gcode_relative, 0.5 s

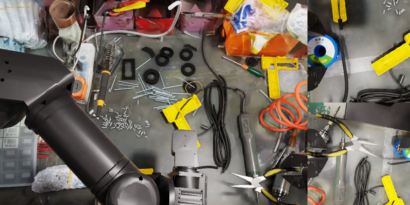R 240 -289 132, 7 20 -98, 98 16 10, 16. L 189 -43 59, 3 0 -100, -3 -100 0, 57. Camera 161 22 749, 35 2 -94, 5 -100 0

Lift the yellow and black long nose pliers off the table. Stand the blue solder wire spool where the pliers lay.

T1 G91 G1 X0.0 Y0.0 Z0.0 A0.0 B0.0 C0.0 S0.0
T2 G91 G1 X5.3 Y-2.8 Z-2.4 A0.0 B0.0 C0.0 S16.4
